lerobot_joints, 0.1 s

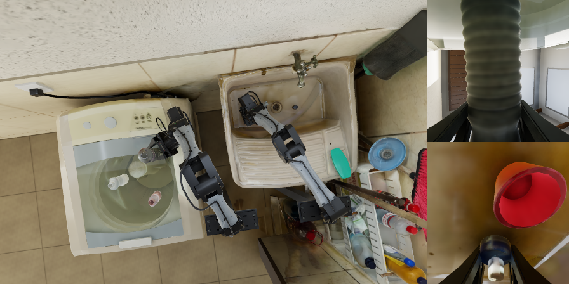R joints 25 192 139 -30 -3 100, 455 29 -156, 9 10 -99, -96 -25 -11, 28. L joints 20 135 85 -49 -68 78, 316 466 200, -36 86 -36, -92 -40 -3, 48. Camera 287 228 1379, 4 -1 -100, -14 -99 0
{"right_j1.pos": 24.9, "right_j2.pos": 191.9, "right_j3.pos": 139.1, "right_j4.pos": -29.9, "right_j5.pos": -2.8, "right_j6.pos": 99.8, "right_grip.pos": 29, "left_j1.pos": 19.6, "left_j2.pos": 135.4, "left_j3.pos": 85.4, "left_j4.pos": -49.2, "left_j5.pos": -68.2, "left_j6.pos": 78.2, "left_grip.pos": 49}

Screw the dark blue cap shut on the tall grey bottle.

{"right_j1.pos": 24.3, "right_j2.pos": 177.7, "right_j3.pos": 126.0, "right_j4.pos": -32.2, "right_j5.pos": -2.4, "right_j6.pos": 88.3, "right_grip.pos": 0, "left_j1.pos": 17.1, "left_j2.pos": 129.1, "left_j3.pos": 86.7, "left_j4.pos": -63.2, "left_j5.pos": -61.1, "left_j6.pos": 67.8, "left_grip.pos": 5}
